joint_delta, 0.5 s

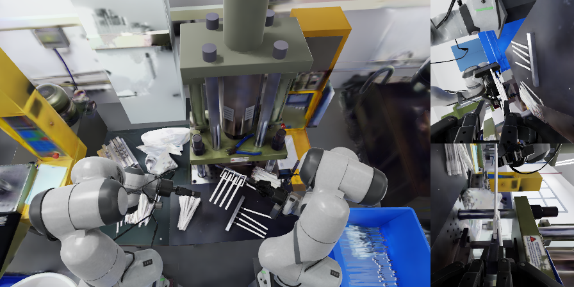R joints -23 23 -9 -158 92 86 90, 382 -202 207, 55 83 1, 1 -3 100, 16. L joints 18 8 -15 -151 -71 100 -92, 325 50 242, -18 -95 -25, 37 17 -91, 30. Camera -101 -28 1327, 53 -1 -85, -6 -100 -2

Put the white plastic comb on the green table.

R547462547418572527447484 L512391517497631559490501
